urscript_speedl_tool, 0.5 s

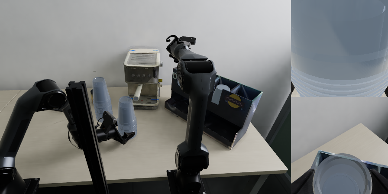R 223 380 874, 45 59 67, 83 0 -56, 64. L -98 627 646, 71 33 62, 66 0 -75, 99. Camera 664, 0 56 83, 100 0 0

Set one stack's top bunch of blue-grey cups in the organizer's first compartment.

speedl(in_tool([-0.028, 0.000, 0.018, -0.01, -0.03, 0.00]), a=5) # right
rq_move(195) # right
speedl(in_tool([0.000, 0.000, 0.000, 0.00, 0.00, 0.00]), a=5) # left
rq_move(0) # left
